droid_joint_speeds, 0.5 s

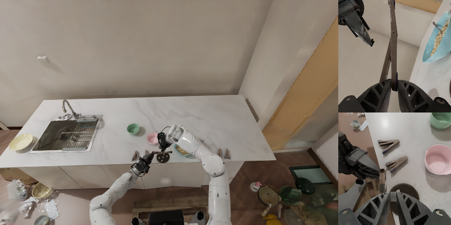R joints 10 -75 -21 -51 68 37 47, 592 24 211, 17 48 -86, 94 -35 -1, 8. L joints 36 -55 4 -53 14 -32 48, 584 87 131, 67 -72 20, -11 -36 -93, 8. Camera -65 -10 1250, 69 -4 -72, -8 -100 -2

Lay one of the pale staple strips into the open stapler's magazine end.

[-0.08, -0.07, -0.04, 0.11, -0.04, -0.11, 0.05, 0.96, 0.01, -0.16, -0.01, 0.16, -0.02, -0.06, 0.02, 1.00]
